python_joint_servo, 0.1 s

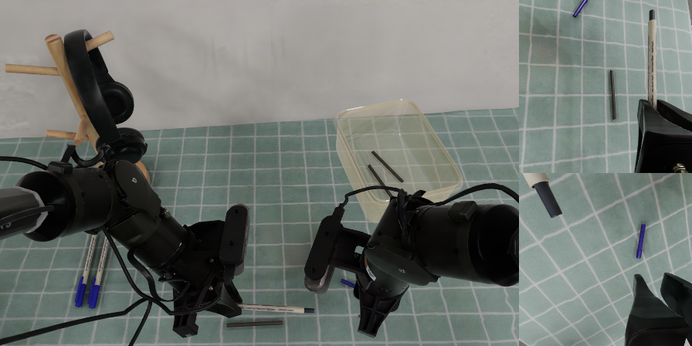R joints 45 104 -53 -15 37 -10, 255 -100 81, 17 -8 -98, 90 -40 19, 20. L joints -21 104 -52 -41 52 100, 228 91 101, -22 -49 -85, -98 9 20, 8. Camera 35 38 641, 60 2 -80, -1 -100 -4
right.servo_j([0.783, 1.815, -0.925, -0.265, 0.642, -0.170])
right.gripper.move(0.020)
left.servo_j([-0.371, 1.812, -0.899, -0.708, 0.908, 1.745])
left.gripper.move(0.008)

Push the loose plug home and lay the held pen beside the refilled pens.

right.servo_j([0.673, 1.873, -0.949, -0.074, 0.599, -0.387])
left.gripper.move(0.000)
